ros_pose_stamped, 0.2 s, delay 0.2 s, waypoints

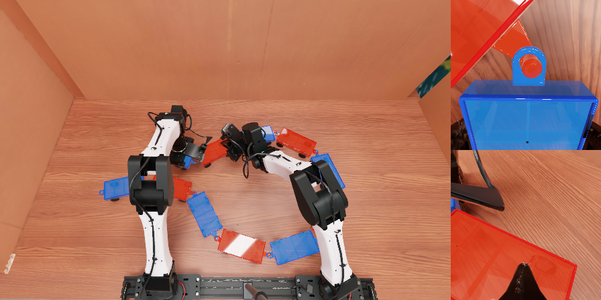R 500 82 59, 46 71 -54, 84 -55 1, 0. L 446 244 36, -2 1 -100, -97 24 2, 70. Camera 17 54 890, 48 2 -88, 1 -100 -2
right_pose: {position: {x: 0.5003, y: 0.0822, z: 0.0593}, orientation: {x: -0.770, y: -0.419, z: -0.425, w: 0.227}}
right_gripper: {position: 0.0000}
left_pose: {position: {x: 0.4462, y: 0.2436, z: 0.0356}, orientation: {x: 0.617, y: -0.787, z: -0.011, w: 0.003}}
left_gripper: {position: 0.0704}

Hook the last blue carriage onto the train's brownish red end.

left_pose: {position: {x: 0.4455, y: 0.2428, z: 0.0356}, orientation: {x: 0.617, y: -0.787, z: -0.011, w: 0.004}}
left_gripper: {position: 0.0582}
